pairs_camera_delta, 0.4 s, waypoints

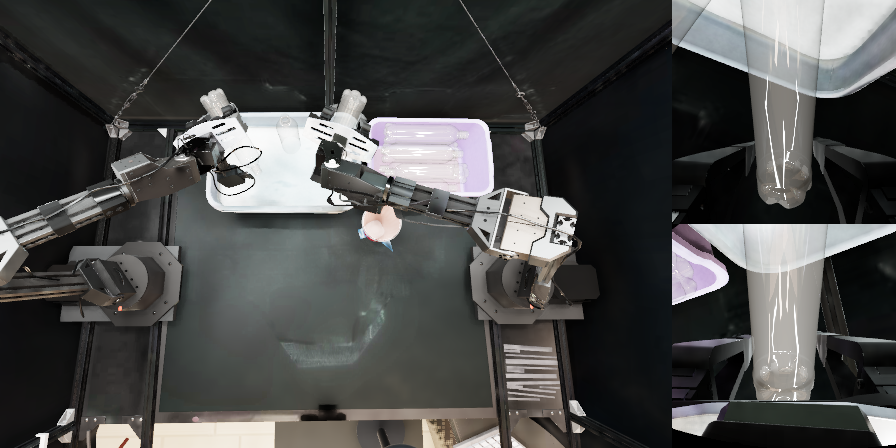R 26 -242 705, 17 -70 70, -93 -36 -13, 50. L -253 -247 710, 3 -67 74, -93 25 26, 50. Camera 857, 3 -18 -98

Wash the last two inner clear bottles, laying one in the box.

R: position x=-6 y=+6 z=+31 rotation rx=+0.1 ry=+0.5 rz=-1.0 grip=-24 | L: position x=-2 y=+3 z=+31 rotation rx=+0.5 ry=-1.7 rz=+0.4 grip=-25
